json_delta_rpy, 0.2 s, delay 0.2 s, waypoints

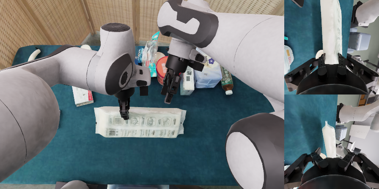R 397 -74 210, -76 20 -62, -64 -8 76, 85. L 336 69 191, -36 -5 -93, -92 -12 37, 40. Camera 157 -3 832, 36 2 -93, 9 -100 1

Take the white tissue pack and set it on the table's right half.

{"right": {"position": {"x": 0.9, "y": 8.4, "z": -2.1}, "rotation": {"roll": 0.7, "pitch": 2.2, "yaw": -1.0}}, "left": {"position": {"x": 0.1, "y": -1.1, "z": -2.3}, "rotation": {"roll": 0.1, "pitch": 0.6, "yaw": 0.5}, "grip": 0.01}}
